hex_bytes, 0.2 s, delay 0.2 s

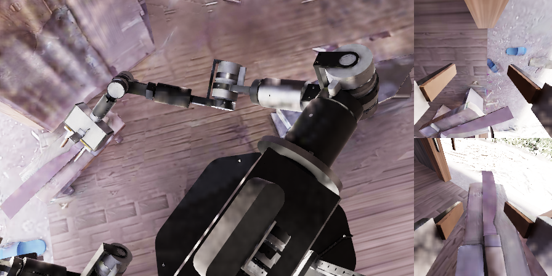R -463 1116 233, -64 53 -55, -72 -17 67, 59. L -578 1149 -124, 3 100 1, -98 3 -21, 74. Camera 1359, 0 97 24, 100 0 0

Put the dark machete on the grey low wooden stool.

7A282686F800800800394800800800800800800000
